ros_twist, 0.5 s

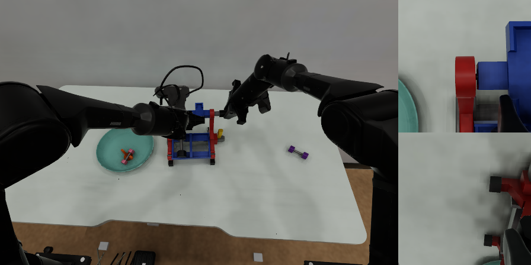R 463 -76 140, 14 39 -91, -98 -9 -19, 20. L 421 72 147, 66 6 -75, 9 -100 0, 27. Camera 10 -9 658, 58 3 -82, 6 -100 0

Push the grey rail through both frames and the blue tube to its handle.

right_twist: {linear: {x: -0.002, y: 0.022, z: 0.001}, angular: {x: 0.01, y: -0.02, z: -0.01}}
right_gripper: {position: 0.000}
left_twist: {linear: {x: 0.000, y: 0.000, z: 0.000}, angular: {x: 0.00, y: 0.00, z: 0.00}}
left_gripper: {position: 0.000}
